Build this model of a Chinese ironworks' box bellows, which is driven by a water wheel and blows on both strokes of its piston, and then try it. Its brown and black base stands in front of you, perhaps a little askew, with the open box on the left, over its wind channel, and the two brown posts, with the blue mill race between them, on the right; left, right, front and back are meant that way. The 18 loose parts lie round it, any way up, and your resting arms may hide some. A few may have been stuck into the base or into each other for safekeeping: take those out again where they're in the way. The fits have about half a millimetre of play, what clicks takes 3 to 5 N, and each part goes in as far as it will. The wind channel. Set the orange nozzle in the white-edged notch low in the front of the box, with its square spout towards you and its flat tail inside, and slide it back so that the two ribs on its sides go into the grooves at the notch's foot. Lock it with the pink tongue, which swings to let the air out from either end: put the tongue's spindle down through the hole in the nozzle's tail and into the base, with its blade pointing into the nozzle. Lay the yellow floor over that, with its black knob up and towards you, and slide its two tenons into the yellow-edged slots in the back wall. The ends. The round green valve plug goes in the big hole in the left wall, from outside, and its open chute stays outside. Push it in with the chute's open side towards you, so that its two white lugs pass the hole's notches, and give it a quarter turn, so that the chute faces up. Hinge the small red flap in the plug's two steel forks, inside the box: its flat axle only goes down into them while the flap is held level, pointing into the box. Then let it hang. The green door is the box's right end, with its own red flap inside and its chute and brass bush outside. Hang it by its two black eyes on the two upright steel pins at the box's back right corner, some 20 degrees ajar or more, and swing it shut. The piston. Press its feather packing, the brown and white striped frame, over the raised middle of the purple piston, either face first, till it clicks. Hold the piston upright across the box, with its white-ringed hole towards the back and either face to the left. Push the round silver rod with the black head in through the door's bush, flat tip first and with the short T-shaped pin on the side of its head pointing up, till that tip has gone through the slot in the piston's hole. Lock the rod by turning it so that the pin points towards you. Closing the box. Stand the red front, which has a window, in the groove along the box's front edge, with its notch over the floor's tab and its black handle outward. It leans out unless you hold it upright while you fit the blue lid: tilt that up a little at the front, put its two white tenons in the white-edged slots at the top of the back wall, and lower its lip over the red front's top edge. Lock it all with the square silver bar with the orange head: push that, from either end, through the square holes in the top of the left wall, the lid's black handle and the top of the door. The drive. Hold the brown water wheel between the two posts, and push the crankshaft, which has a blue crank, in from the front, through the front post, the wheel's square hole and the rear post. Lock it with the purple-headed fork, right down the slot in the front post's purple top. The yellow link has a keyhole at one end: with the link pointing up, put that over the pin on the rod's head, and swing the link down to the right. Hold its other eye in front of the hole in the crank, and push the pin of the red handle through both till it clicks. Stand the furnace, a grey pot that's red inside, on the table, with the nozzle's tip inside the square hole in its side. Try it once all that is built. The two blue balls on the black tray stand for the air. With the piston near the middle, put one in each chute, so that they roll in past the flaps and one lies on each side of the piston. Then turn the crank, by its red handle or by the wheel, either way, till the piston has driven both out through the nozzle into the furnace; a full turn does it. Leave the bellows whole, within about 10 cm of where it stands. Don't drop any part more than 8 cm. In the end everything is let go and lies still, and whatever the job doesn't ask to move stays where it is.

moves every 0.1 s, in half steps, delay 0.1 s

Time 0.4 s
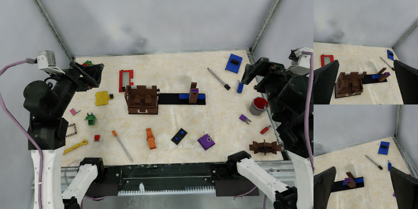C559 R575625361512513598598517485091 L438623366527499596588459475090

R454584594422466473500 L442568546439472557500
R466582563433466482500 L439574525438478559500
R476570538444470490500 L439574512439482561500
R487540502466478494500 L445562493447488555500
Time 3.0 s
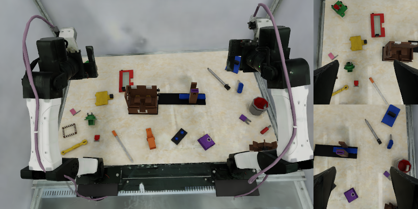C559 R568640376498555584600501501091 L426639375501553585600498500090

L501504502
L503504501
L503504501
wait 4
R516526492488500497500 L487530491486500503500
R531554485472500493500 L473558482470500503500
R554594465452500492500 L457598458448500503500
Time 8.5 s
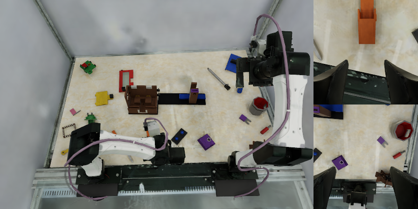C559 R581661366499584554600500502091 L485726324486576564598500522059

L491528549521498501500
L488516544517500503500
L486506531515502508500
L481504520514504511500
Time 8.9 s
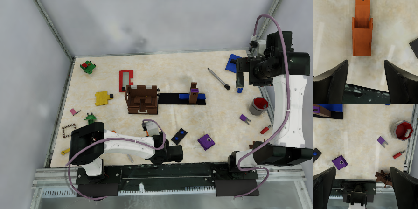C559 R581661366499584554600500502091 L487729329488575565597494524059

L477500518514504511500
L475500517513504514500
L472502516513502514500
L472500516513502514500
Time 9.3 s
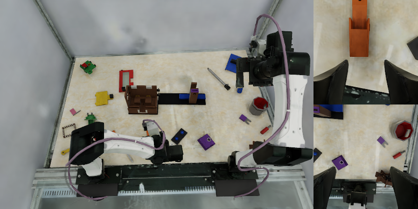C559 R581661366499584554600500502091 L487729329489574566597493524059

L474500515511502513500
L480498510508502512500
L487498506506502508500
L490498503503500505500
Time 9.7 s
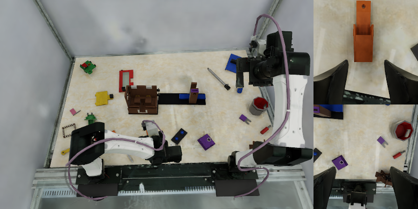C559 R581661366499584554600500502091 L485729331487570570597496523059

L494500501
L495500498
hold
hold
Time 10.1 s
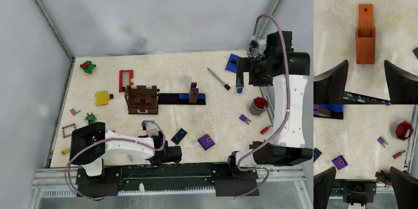C559 R581661366499584554600500502091 L484729331485569570597498522059

hold
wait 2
L499510507
L497520517496500497500
L498526523
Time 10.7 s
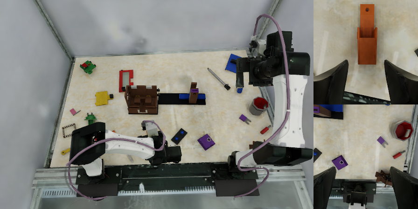C559 R581661366499584554600500502091 L482730332484569570597500523059

L508524525497502495500
L517520521497504490500
L521514512497504490500
L519514511498502492500
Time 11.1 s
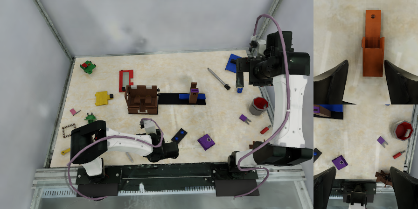C559 R581661366499584554600500502091 L480734335483570570597501523059

L520512510498502492500
L518512509498500492500
L514514511496500493500
L513512509496500493500
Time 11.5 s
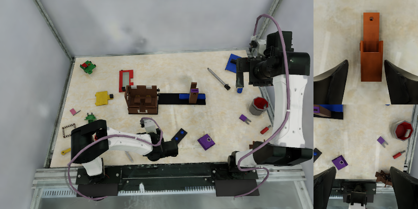C559 R581661366499584554600500502091 L480735336483570570597501522059

L513512509496502493500
L516512506498502492500
L517510503498502492500
L519508502498500492500
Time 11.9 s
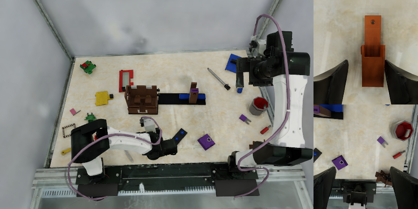C559 R581661366499584554600500502091 L480736338484570570598501522059

L516506501496500493460
L516506501497500495460
L516504501497500495460
L515506499496500493469
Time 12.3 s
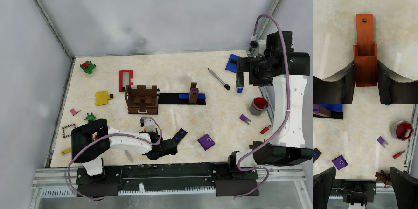C559 R581661366499584554600500502091 L480736338484569570598501522032

L515506499496500493469
L515504499496500493469
L514504497496500493490
L514506497496498493490
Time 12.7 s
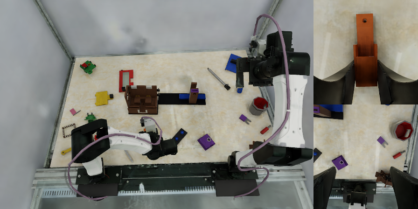C559 R581661366499584554600500502091 L480736338484570570598501521032

L514504497496498493490
L513504498496498493490
L514504497496498493490
L514504497496498493490
L513504498496498493490
L513504498496498493490
L513504498496498493490
L513504498496498493490
L514504497496498493490
L513504498497498495490
L513504498497500495490
R479516517499506507484 L513484498497500495490
R459532535500510513484 L513466498497500495490
R427560556498518523489 L507442501496504493490
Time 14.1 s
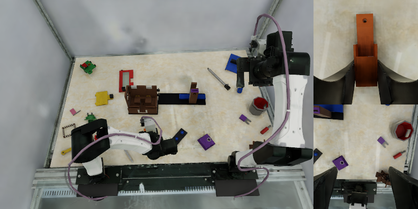C559 R579662367498584555600502500076 L481736338484571569598500522032

R402582568494524529500 L498420505497508495490
R387592569494530534500 L476412514496518497490
R380592570497536535500 L459412520498526501490
R376596561495538536500 L443428525500536504490
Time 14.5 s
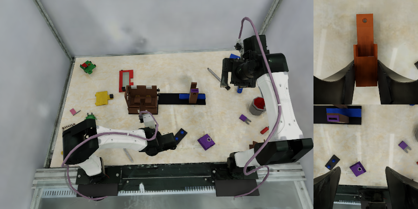C559 R562674374490585551599516493075 L481726340492573568598495518032

R374596553495540536500 L432450524501544511490
R372596538495540536500 L440474527503546512490
R371598528494540534500 L459484534507544510490
R371600510493540535500 L485502538507534505490
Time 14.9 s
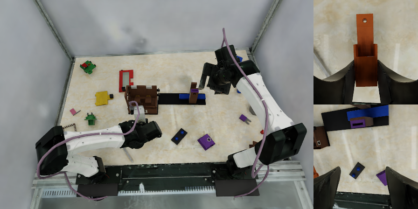C559 R542689377483585549593530480075 L469721344500574568600498502032

R372600502493540535500 L502514541508526503490
R378602486490540534500 L515522544508518498490
R379600477490540534500 L519526544507512496490
R386600462488540535500 L520524541507510496490
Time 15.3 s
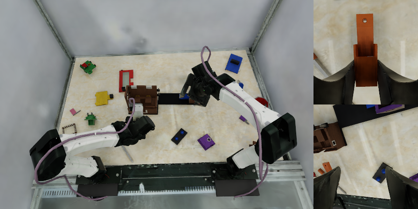C559 R522704373476585547584542466075 L467726350503573568600502494032

R394598452487540533500 L522518540506508495490
R416584456487538529500 L519508531507506492490
R436570465490534525500 L517500525507504492490
R464544486494528516500 L514494515508504494490
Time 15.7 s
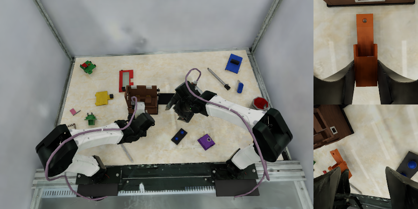C559 R507716363470585544572550452075 L469730354504573568600501493032

R486528498500520509500 L512492510506504495490
R498518505501514502500 L509494505505504496490
R508522503499510498500 L506494504
R510526497497506495500 L505494502
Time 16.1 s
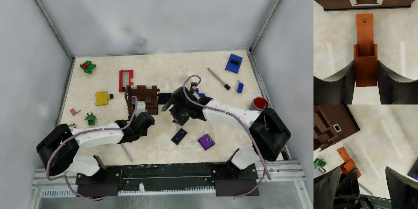C559 R504717364468582547565555447075 L470730355506573568600500491032

R513528494496504493500 L504494505
R512526492496502493500 L504492503
R508518494497500495500 L504492503
R503510496 L504492503
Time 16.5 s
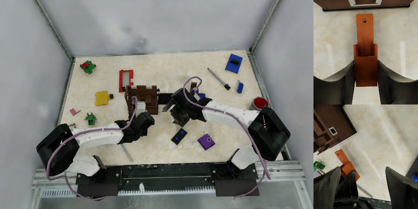C559 R505719363470584546565553446075 L470730355506572569600500491032

L503492501
L501494502
L500494500
hold
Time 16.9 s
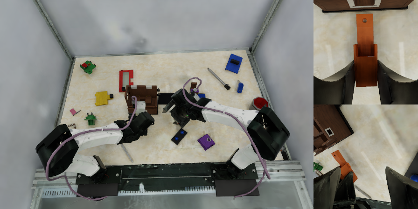C559 R505720363471584546565553446075 L470729355507572569600499491032

hold
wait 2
L500504504
L501506511
L500506513
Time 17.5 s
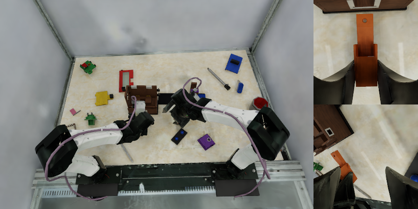C559 R505720363471584546565553446075 L470729356508571570600499491032

L501506515500498500490
L503510514
L506510513
L505508511
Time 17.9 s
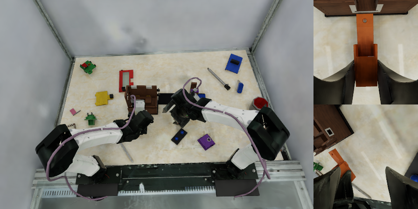C559 R505720363471584546565553446075 L470729357507571570600499492032

L506506508
L506504508
L506504508
L507504505
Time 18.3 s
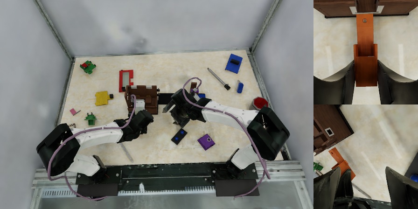C559 R505720363471584546565553446075 L470730358507571570600499492032

L507504505
L507502505
L507498505
L508494507
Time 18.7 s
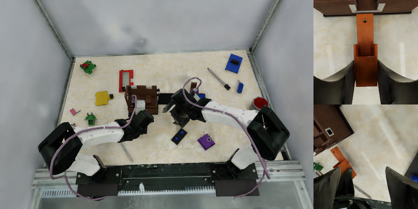C559 R505720363471584546565553446075 L469731358506572569600500491032

L507492505
L507492505
L504494505
hold
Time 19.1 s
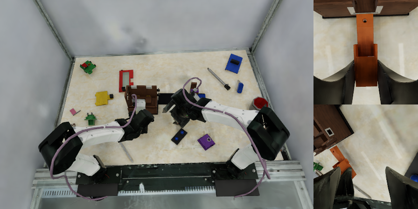C559 R505720363471584546565553446075 L470730359507571570600499491032

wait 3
L498502505
L499502512
L500502513
L503500514
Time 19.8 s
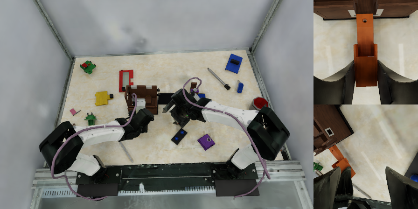C559 R505720363471584546565553446075 L470731360506572569600499492032

L504498513
L505498511
L505498511
L504498509
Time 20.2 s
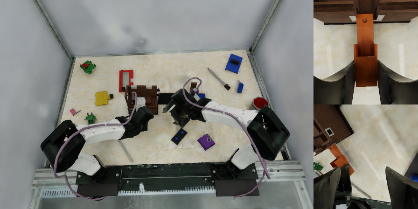C559 R505720363471584546565553446075 L470731362506572569600499492032

L504498507
L504498505
L504498503
L503498501
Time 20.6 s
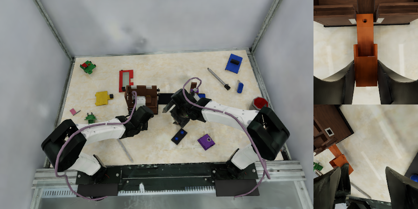C559 R505720363471584546565553446075 L470731363506572569600499492032

L503498501
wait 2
L502500504
L502500508
L501500511
L501500511
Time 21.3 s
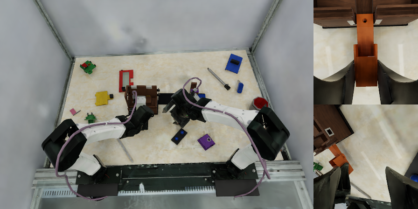C559 R505720363471584546565553446075 L471731364507571570600499492032

L499500507
L500500504
hold
L500502504
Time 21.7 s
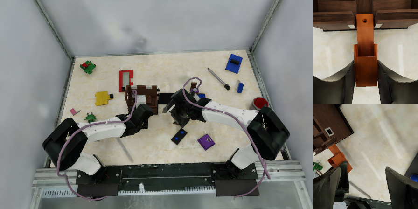C559 R505720363471584546565553446075 L471730364507571570600499491032

hold
hold
hold
hold
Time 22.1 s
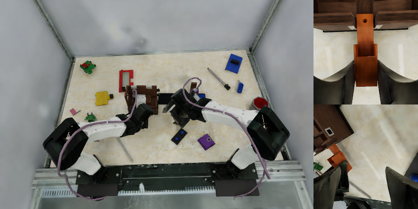C559 R505720363471584546565553446075 L471731365507572570600499491032

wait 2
L501500506
L501500515
L500500513
L501500515
L502502513
L502502513503500501490
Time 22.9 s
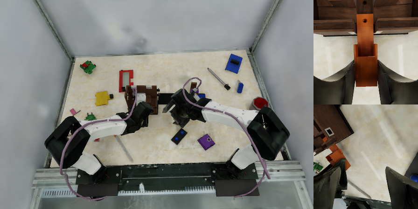C559 R505720363471584546565553446075 L471731367507572569600499492032

L502502513
L501500511
L499500512
L501500511
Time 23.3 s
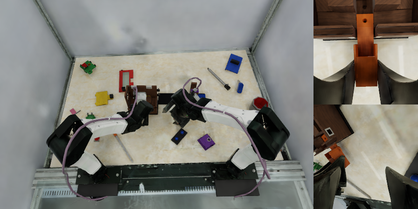C559 R505720363471584546565553446075 L471731369507571570600499492032

L502500508
L501500506
hold
hold
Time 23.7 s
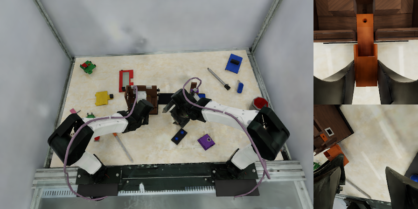C559 R505720363471584546565553446075 L471731370506571570600499492032

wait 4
L500500504
L500500509
L501498511
L501498511
L502500508
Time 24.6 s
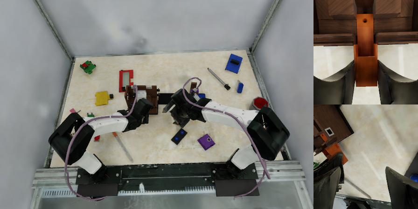C559 R505720363471584546565553446075 L471731372507571570600499492032

L501500506
L500500504
hold
hold
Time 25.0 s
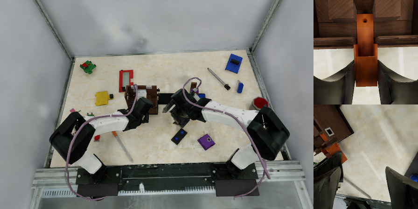C559 R505720363471584546565553446075 L471731373507571570600499492032

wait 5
L501500506
L502500513
L501500515
L502500513
L501500511
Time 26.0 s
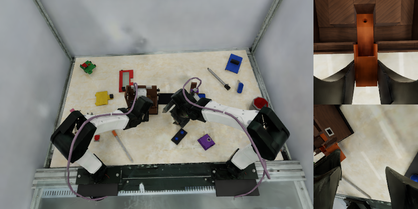C559 R505720363471584546565553446075 L471731375507571570600499492032

L502500508
L502500508
L502500508
L500500509
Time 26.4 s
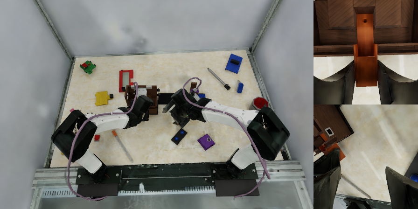C559 R505720363471584546565553446075 L471731375506571570600499492032

L502498508
L500498509
L502500508
L502500508
L502500508
L502500508
L501500506
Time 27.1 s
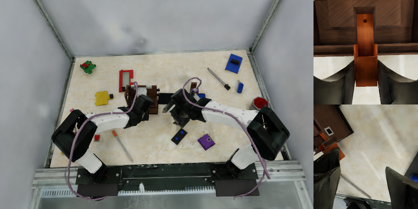C559 R505720363471584546565553446075 L471731376506571570600499491032

L503500505
L502500504
L502500504
hold
L502498504
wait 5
L504500503501500497524
L503500501501500497524
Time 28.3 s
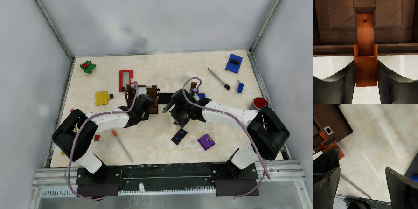C559 R505720363471584546565553446075 L471731376506571570600500491033

L501500502501500497523
L499500494
L498502487
L496502487
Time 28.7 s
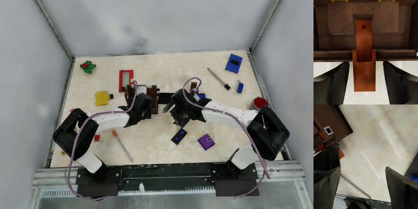C559 R505720363471584546565553446075 L472731378508570571600497492055

L496502487
L494484474
L494464461
L493446454
L494438452
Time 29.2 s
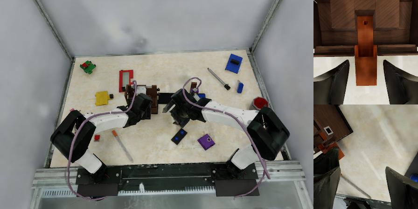C559 R505720363471584546565553446075 L472727375509570571600497491055

L492460466497496504500
L486482480496494506500
L483500488497494508500
L485504492497494508500
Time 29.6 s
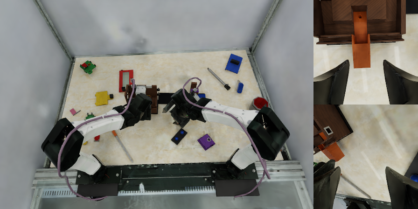C559 R505720363471584546565553446075 L472722371510571570599496490055

L489500496501494506500
L490500498501494506500
L493498499502496504500
L496496500
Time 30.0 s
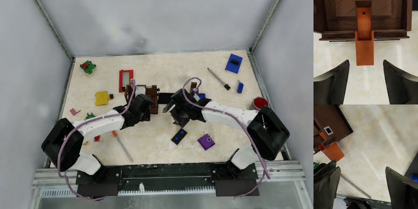C559 R505720363471584546565553446075 L471722370507572569600498491055

hold
hold
hold
L503498501
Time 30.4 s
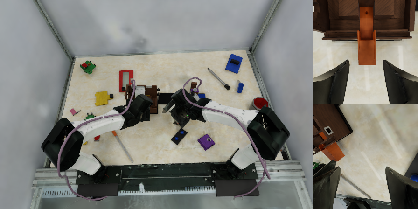C559 R505720363471584546565553446075 L470722370506571570600499492055

hold
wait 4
L501498479502500499476
L499498458502500499476
L497500439500500500483
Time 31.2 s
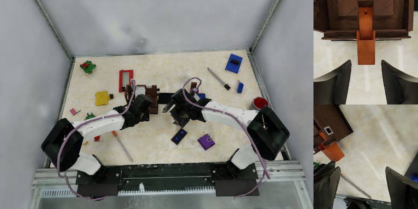C559 R505720363471584546565553446075 L472720369508570571600497491033

L483516424
L471520414490496512500
L468516407487494515500
L458500427482496527500
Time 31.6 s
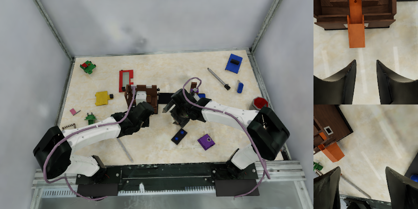C559 R505720363471584546565553446075 L474717358512569571599495488032

L444488449478498537500
L421470494470502553500
L408462521463508565500
L376470547447518575500
